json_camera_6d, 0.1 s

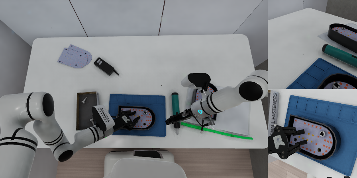R 145 127 677, -44 41 80, 85 -8 51, 22. L 6 120 772, 73 -22 64, 57 73 -39, 23. Camera 852, -3 -28 -96
{"right": {"position": [0.145, 0.127, 0.677], "rotation": [-0.276, -0.907, 0.317, 0.855, -0.081, 0.513], "gripper": 0.022}, "left": {"position": [0.006, 0.120, 0.772], "rotation": [0.382, -0.648, -0.659, 0.566, 0.728, -0.388], "gripper": 0.023}}

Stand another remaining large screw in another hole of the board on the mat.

{"right": {"position": [0.146, 0.127, 0.677], "rotation": [-0.276, -0.907, 0.318, 0.855, -0.080, 0.513], "gripper": 0.022}, "left": {"position": [-0.018, 0.117, 0.764], "rotation": [0.370, -0.751, -0.546, 0.596, 0.643, -0.481], "gripper": 0.023}}
